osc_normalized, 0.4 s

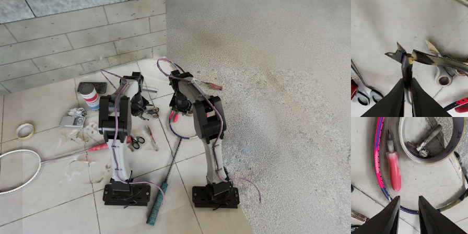R 387 -37 71, -3 -1 -100, -30 -95 2, 24. L 381 174 55, -2 -1 -100, 72 -70 -1, 8. Camera -176 -6 970, 51 0 -86, 2 -100 2

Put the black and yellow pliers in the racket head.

[-0.056, -0.259, 0.010, 0.004, 0.007, 0.019, 0.49, -0.044, -0.234, 0.079, 0.003, 0.003, 0.082, 1.00]
